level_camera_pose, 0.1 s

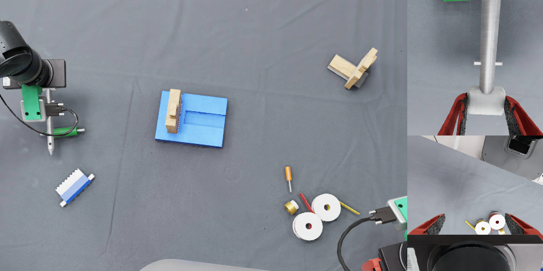R 305 727 -40, -2 99 -10, -97 -4 -23, 98. L -308 836 301, -8 99 13, -100 -7 -6, 32. Camera 921, 0 97 22, 100 0 0
R576682240498599490403496477098 L423709325492599513400493494032

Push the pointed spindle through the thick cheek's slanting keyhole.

L424706325493597523401495489000
